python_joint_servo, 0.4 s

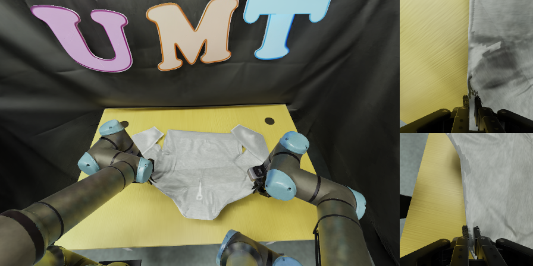R joints 60 -115 136 -104 -85 48, 295 -266 147, -6 15 -99, 97 23 -2, 9. L joints 70 -87 127 -122 -112 -251, 371 182 95, -25 -31 -92, 81 -59 -1, 9. Camera 15 -21 901, 61 -3 -79, -4 -100 1
right.servo_j([1.056, -2.003, 2.377, -1.819, -1.483, 0.834])
right.gripper.move(0.009)
left.servo_j([1.226, -1.521, 2.220, -2.131, -1.959, -4.385])
left.gripper.move(0.009)

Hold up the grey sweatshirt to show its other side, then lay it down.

right.servo_j([1.058, -2.018, 2.449, -1.880, -1.517, 0.819])
right.gripper.move(0.000)
left.servo_j([1.171, -1.545, 2.290, -2.211, -1.897, -4.422])
left.gripper.move(0.000)
